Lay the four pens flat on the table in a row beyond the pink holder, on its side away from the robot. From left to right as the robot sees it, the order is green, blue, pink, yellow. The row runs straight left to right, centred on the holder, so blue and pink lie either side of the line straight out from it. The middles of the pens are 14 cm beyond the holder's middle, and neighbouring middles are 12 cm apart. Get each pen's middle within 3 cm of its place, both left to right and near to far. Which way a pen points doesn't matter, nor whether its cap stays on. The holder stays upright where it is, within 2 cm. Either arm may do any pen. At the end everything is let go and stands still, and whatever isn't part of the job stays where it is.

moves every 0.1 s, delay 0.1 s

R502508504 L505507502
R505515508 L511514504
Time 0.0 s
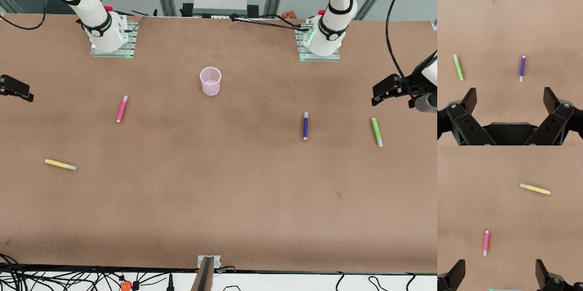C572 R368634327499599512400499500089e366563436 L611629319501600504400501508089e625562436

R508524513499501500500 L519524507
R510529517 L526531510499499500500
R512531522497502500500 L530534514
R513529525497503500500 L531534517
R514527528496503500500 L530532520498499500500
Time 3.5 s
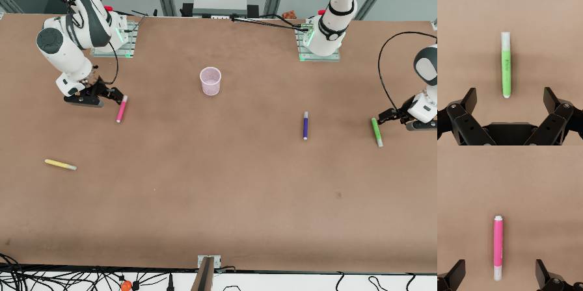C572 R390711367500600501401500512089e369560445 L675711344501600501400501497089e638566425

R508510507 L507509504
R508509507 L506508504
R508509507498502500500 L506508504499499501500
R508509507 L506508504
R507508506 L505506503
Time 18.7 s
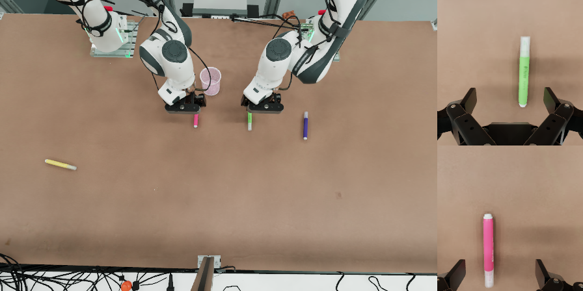C572 R471717363500600500400500503089e398577421 L544716361500600500400500504089e605570423

R503500497 L498501499
R502500498 L498500498
R493500495500498500500 L503500497
R484500493500496500500 L509500496
R471500488500492500500 L514500495
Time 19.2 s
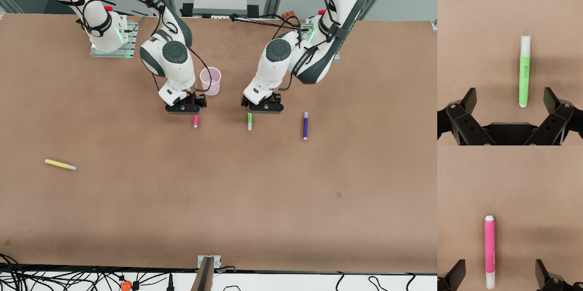C572 R471717362500600500400500503089e398577421 L544717361500600500400500504089e605570423

R460500485500490500500 L518499495
R453499485500488500500 L521499496500502500500
R450497486499488500500 L523499497
R450494488499487500500 L523498498
R451492491499487500500 L523497499
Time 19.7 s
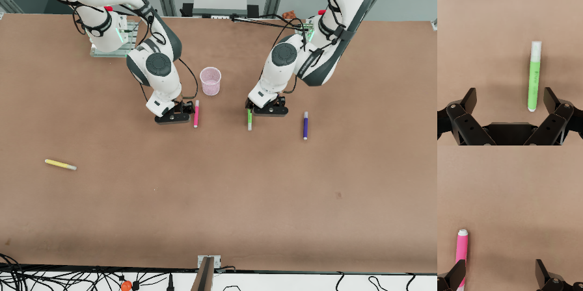C572 R458719354499600501401500490089e394577418 L549717359501600501400501504089e606570422

R451490492498486499500 L523495500499502501500
R451490492498486499500 L523494500499502501500
R451490492498487499500 L524493499498503501500
R451490492498487500500 L524492499498502501500
R452491492498487500500 L524492499497502501500
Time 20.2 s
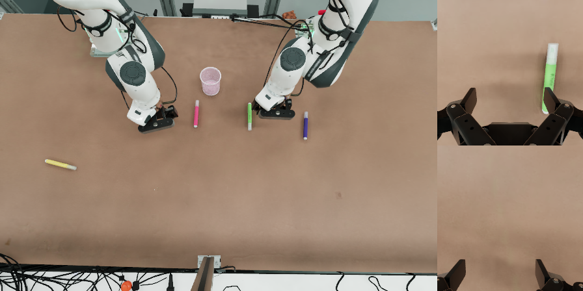C572 R441719347500600501404500473089e387575417 L555718357501600502400501505089e608570422

R452491492499487500500 L524492500497502502500
R452491492499486500500 L523493500497502502500
R451491491498486500500 L524493500498502501500
R452491491498487500500 L524493500498502501500
R452491491498487500500 L523492499498502501500
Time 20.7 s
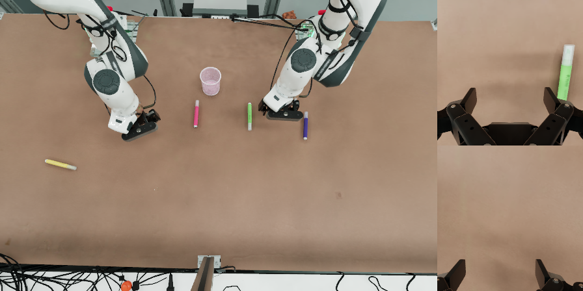C572 R425719340500600501410501457089e381574416 L562718356501600502400501507089e610569423

R452492492498487500500 L523492499498502501500
R453492492498486500500 L523492499497502501500
R453492492498486500500 L523493500497502501500
R453492491498486500500 L523493500497502501500
R454491491498487500500 L523493500497502501500
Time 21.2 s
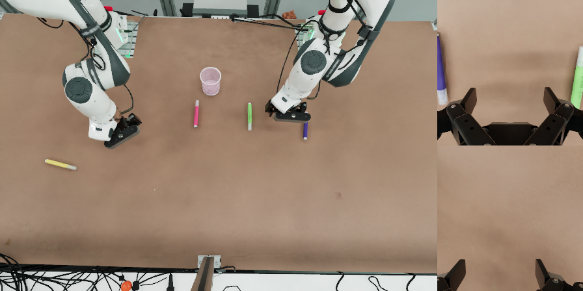C572 R408719333500600501418501442089e375574415 L569718355501600502400501508089e612568423

R454491490499487500500 L523493500498502501500
R455491489499487500500 L523493500498502501500
R456491488499487500500 L523493500498502501500
R457492487499487501500 L523493500497502501500
R457493487499487501500 L523492500497502501500
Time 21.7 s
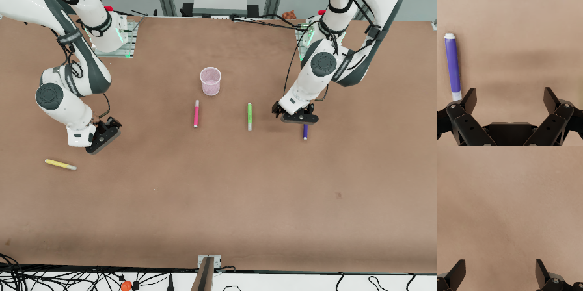C572 R390718327501600500429501430089e369574414 L575718353501600502401501510089e614567424

R457494486500486501500 L523492500497502501500
R457496486500486501500 L523492500497502501500
R456497485501486501500 L523492500497502501500
R456499485501486501500 L523493500497502501500
R456501484501486501500 L522493501498502501500
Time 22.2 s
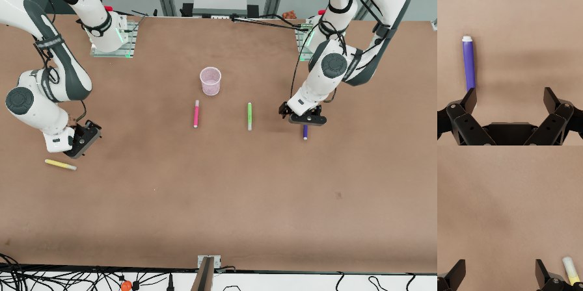C572 R374716321501600499442500419089e364575413 L582718352501600502401500512089e616567424

R456501483501487501500 L522493501498502501500
R456501483501487501500 L522493500497502501500
R456501483501486501500 L522493500497502500500
R457501483502486501500 L522493500497502500500
R458500484502487501500 L522493501497502500500
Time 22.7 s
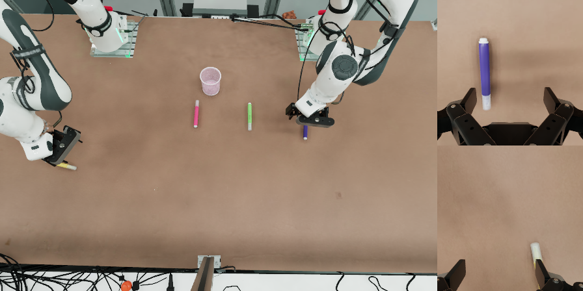C572 R357716314501600498456499410089e358577410 L589718351500600502401500513089e618566425

R470500488502490501500 L517493502497502501500
R474500490501491501500 L516493502497502501500
R478500492501492501500 L515493502497502501500
R479500493501492501500 L514493502497502500500
R480500494501493502500 L513493502
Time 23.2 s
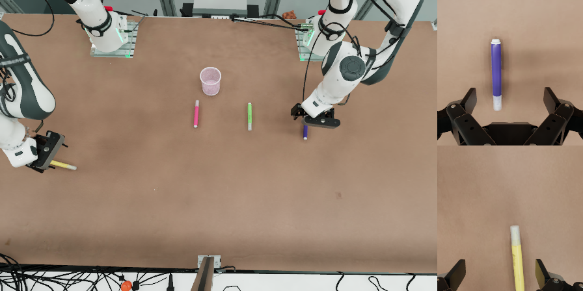C572 R346716309502600499467499406089e353580407 L594718350500600502401500514089e619566425

R482500495502494502500 L512493502
R485500496502495502500 L512493502
R487500497502496502500 L512493502
R487499497501496502500 L512493502
R487499498501496502500 L511493503
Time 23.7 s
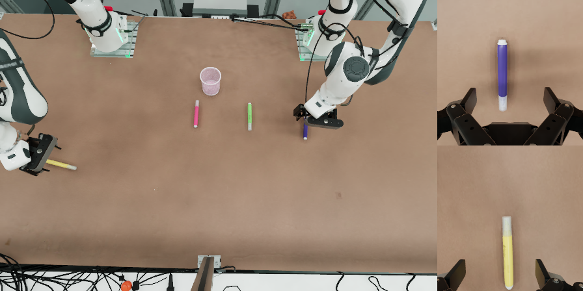C572 R341716307502600499472499404089e351582406 L596718349500600502401500514089e620566425

R487499499501496502500 L511493503
R489499500502497502500 L510493503
R491500501502497502500 L509493503
R494500501502498502500 L507493503
R495500502 L506493504
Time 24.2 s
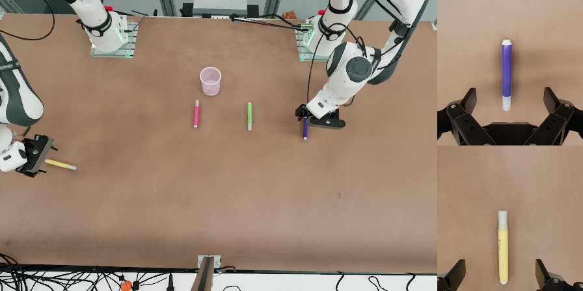C572 R338716305502600499474499403089e350583405 L598718349500600502401500514089e620566425

R496499502 L506493504
R496499503 L506494504
R496499503 L505495503
R496499502 L503497501
R497499502
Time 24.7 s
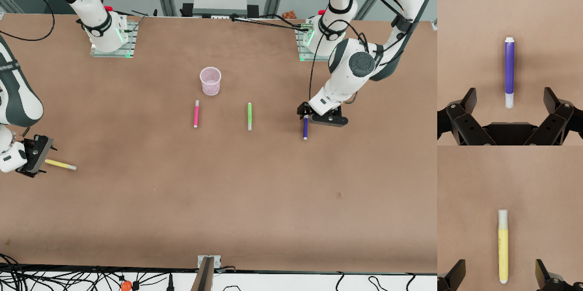C572 R337716306501600500475500403089e350583405 L599716350500600500401500515089e621565428

R498499501
L499502498
L499502498
L499502498
L499502498
L499502498
L499502498
L499502498
L499502498
R499512500 L499515498
R497524500 L499527499
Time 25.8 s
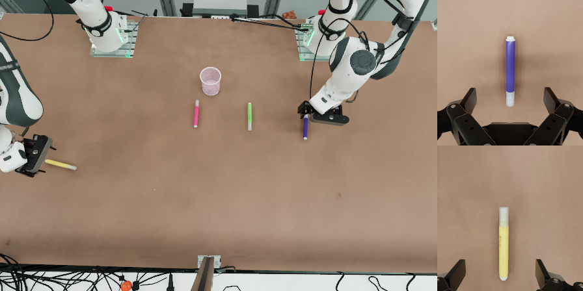C572 R337716306500600500476500403089e350584404 L599715350500600499401500516089e621565428

R496536500 L499538499
R496544498 L499544499
R496540496498500500500 L499539499
R497533494 L499531497
R497520493 L498518496
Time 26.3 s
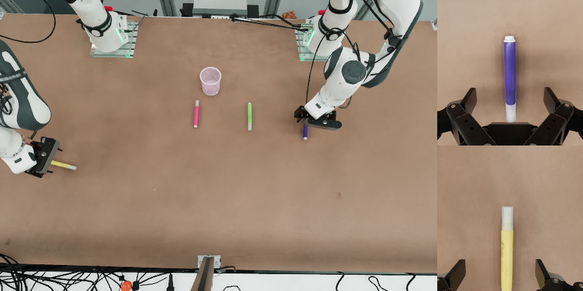C572 R336728308501600502476502403089e348588401 L599728351500600499402500517089e620569419

R497509493 L498507496
R497503494 L498500497
R497500495 L498498498
R498501497 L498497499
R499502499 L499498500
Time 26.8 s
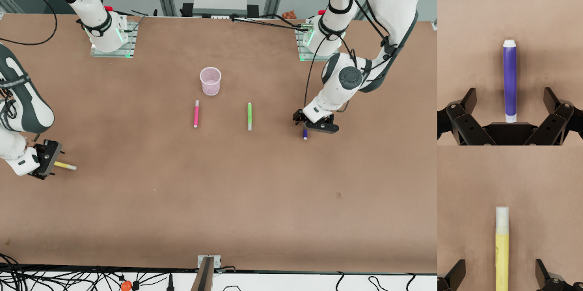C572 R336731306501600500476501403089e348591399 L599731350500600500401500517089e619572414

R500502500500500500460 L499498500500498500460
R501502501500500500460 L499498500500499500460
R502502501500500500460 L500498501500499500460
R501502501500500500460 L500498501500499500460
R501501501500500500460 L500498501500500500460
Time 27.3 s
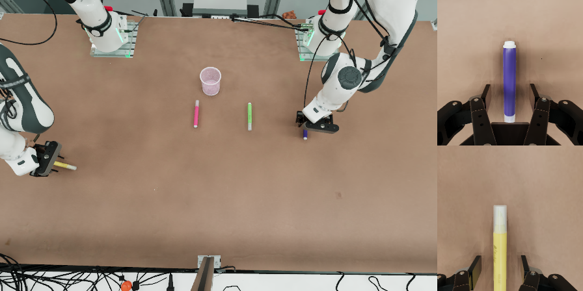C572 R335731306501600500476500403051e348591399 L599731350500600499401500515051e619572415

R501500501500500500460 L500498501500500500460
R501499501500500500467 L500498501500500500467
R501499501500500500484 L500498501500500500484
R501499501500500500484 L500499501501500500485
R501499501500500500484 L500499501501500500485
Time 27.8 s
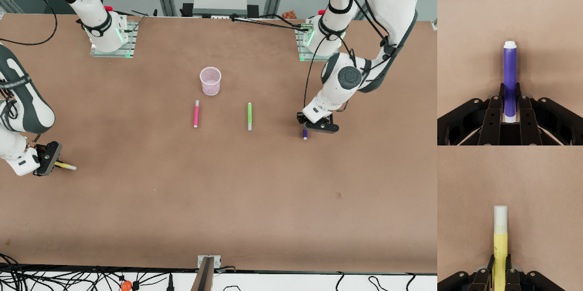C572 R335731306500600500476500403016e348591399 L599731350500600499401500515016e619572415

L500499501501500500485
hold
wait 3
R500489501 L500490500
R500479501 L500480500
R509461506 L489463501
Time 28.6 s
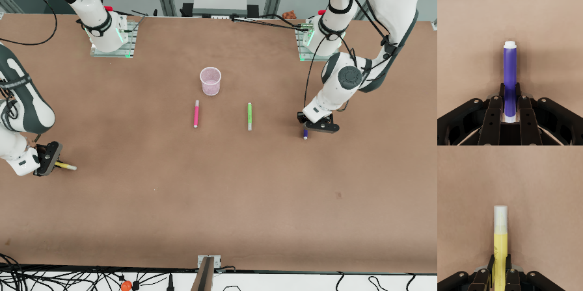C572 R336731306500600500476500403016e348590399 L599730350501600500401501515016e619571416

R518445512 L479449503
R518453515 L480457504
R515465515 L486472504
R509482514 L494489504
R504494511502501498490 L499501504
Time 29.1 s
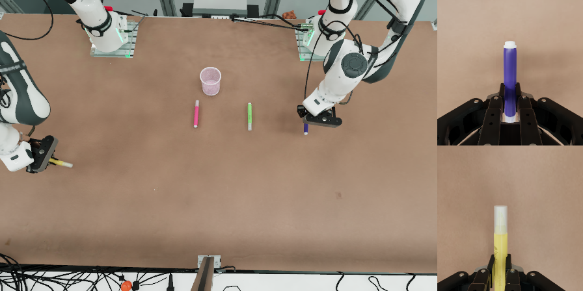C572 R339718306499600498477498403016e351583404 L594716349501600500401501516016e620565427

R503499508502501498490 L500507505
R502499505502501498490 L499506504
R502497503 L499505502
R501496502 L498504499
R500496500 L498503498
